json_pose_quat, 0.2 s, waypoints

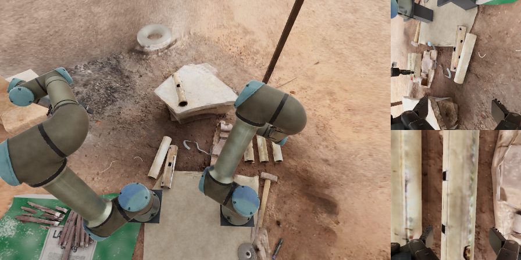R 497 -364 97, 2 1 -100, -1 100 1, 78. L 389 531 414, 0 -71 -71, -7 71 -70, 87. Camera -175 -24 1287, 50 1 -87, 3 -100 1
{"right": {"position": [0.497, -0.364, 0.097], "rotation": [0.008, -0.006, 1.000, 0.003], "gripper": 0.078}, "left": {"position": [0.389, 0.531, 0.414], "rotation": [0.012, 0.032, -0.924, 0.382], "gripper": 0.087}}

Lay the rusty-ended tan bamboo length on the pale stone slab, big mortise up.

{"right": {"position": [0.487, -0.333, 0.142], "rotation": [0.008, -0.089, 0.996, 0.004], "gripper": 0.087}, "left": {"position": [0.390, 0.531, 0.415], "gripper": 0.088}}
